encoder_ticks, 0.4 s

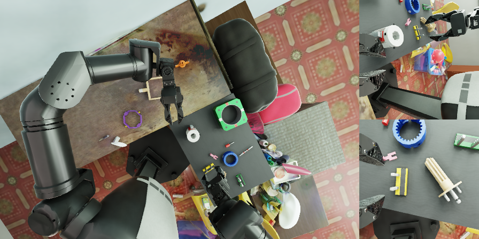R joints 60 -136 -57 -137 74 -66 14, 259 -179 82, -1 1 -100, -99 16 1, 55. L joints 77 135 41 -80 66 -41 -78, 339 131 146, -59 -64 -50, -74 68 0, 23. Camera 416 173 819, -8 -7 -99, 66 -75 0
2727,505,1401,493,2890,1298,2204,55,2923,3583,2513,1136,2794,1585,1159,23

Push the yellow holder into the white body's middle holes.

2730,507,1410,498,2871,1303,2226,55,2923,3583,2513,1136,2794,1585,1159,23
